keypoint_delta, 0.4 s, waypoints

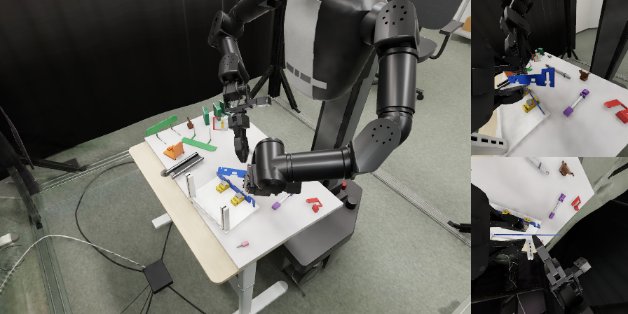R 28 786 791, 11 66 -74, -40 -65 -64, 18. L 47 813 739, -11 66 74, -12 73 -67, 28. Camera 964, 0 70 72, 100 0 0

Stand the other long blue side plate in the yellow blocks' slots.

R506529472499496496503501502 L500500500504479519498520481
